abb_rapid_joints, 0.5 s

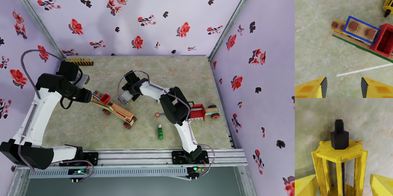R joints 40 127 94 -28 -6 -99, 401 49 32, 31 38 -87, 55 67 50, 60. L joints -11 77 84 -80 1 1, 261 251 229, 29 -7 -95, -20 -98 1, 40. Camera -121 -44 912, 48 -3 -88, -2 -100 2
T_ROB_R: MoveAbsJ [39.5,126.9,93.8,-27.6,-5.6,-99.3], vmax, fine, tool0;
T_ROB_R: g_MoveTo 59.6;
T_ROB_L: MoveAbsJ [-11.1,76.6,84.0,-79.9,0.7,0.6], vmax, fine, tool0;
T_ROB_L: g_MoveTo 40.1;

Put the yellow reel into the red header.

T_ROB_R: MoveAbsJ [39.6,126.7,93.4,-27.4,-5.0,-99.4], vmax, fine, tool0;
T_ROB_R: g_MoveTo 0.0;
T_ROB_L: g_MoveTo 39.7;
